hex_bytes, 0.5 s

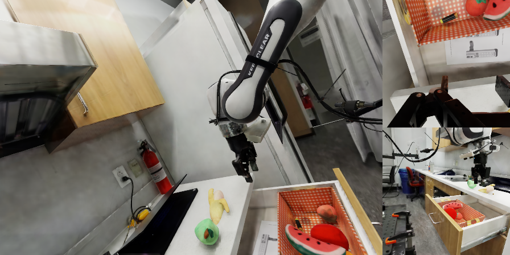R 103 290 543, -3 100 8, -67 4 -74, 60. Camera 378, -4 8 100, 90 44 0

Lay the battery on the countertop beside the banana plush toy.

A256E0C5E79E7AE632498
